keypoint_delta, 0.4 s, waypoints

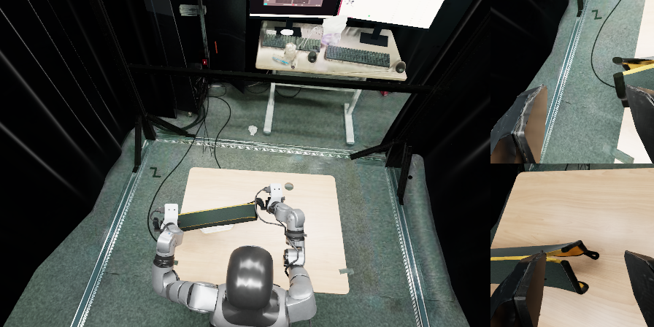R 86 1051 531, -36 66 66, 93 32 19, 59. L -319 1045 439, -46 62 64, 87 45 19, 59. Camera 1295, 0 83 56, 100 -1 0

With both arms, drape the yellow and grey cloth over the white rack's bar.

R509492496496500498505503499 L501490491511502502501501502
